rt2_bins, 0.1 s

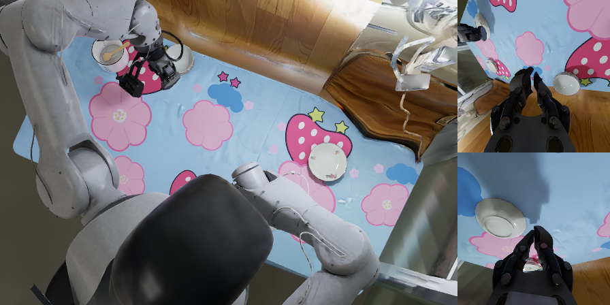R 264 24 41, 0 1 -100, 23 97 1, 0. L 294 381 177, -10 -48 -87, -10 87 -47, 0. Camera 149 -18 1470, 10 11 -99, 74 -67 0

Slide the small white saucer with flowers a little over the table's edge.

0 128 128 128 128 128 128 255 128 130 129 128 128 128 255
